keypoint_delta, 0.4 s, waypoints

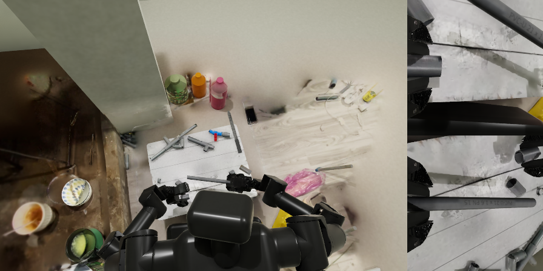R 119 1394 267, -57 80 21, 12 -17 98, 20. L -125 1430 187, 43 90 4, 27 -9 -96, 29. Camera 1509, -1 93 37, 100 1 0

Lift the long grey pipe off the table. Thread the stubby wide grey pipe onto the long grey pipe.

R551473514500496507487499466 L501456550477507502496504447
